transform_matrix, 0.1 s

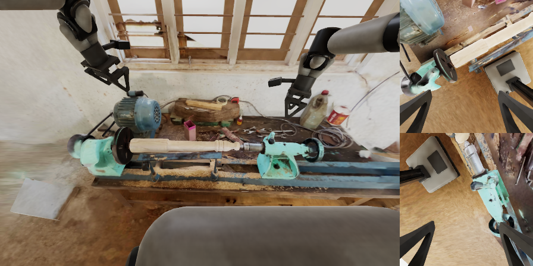R 529 -287 537, -15 10 -98, 84 -52 -18, 89. L 541 338 639, 20 -12 -97, -50 -86 0, 89. Base. Camera 64 59 896, 70 0 -72, 0 -100 0
right matrix: 0.524 0.837 -0.155 0.529 0.852 -0.515 0.096 -0.287 0.000 -0.182 -0.983 0.537; gripper: 0.089
left matrix: 0.839 -0.505 0.203 0.541 -0.489 -0.863 -0.123 0.338 0.238 0.004 -0.971 0.639; gripper: 0.089
base: 0.000 0.000 0.000

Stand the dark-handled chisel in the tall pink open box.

left matrix: 0.838 -0.506 0.205 0.541 -0.490 -0.862 -0.125 0.338 0.240 0.005 -0.971 0.640
base: 0.010 -0.002 -0.001
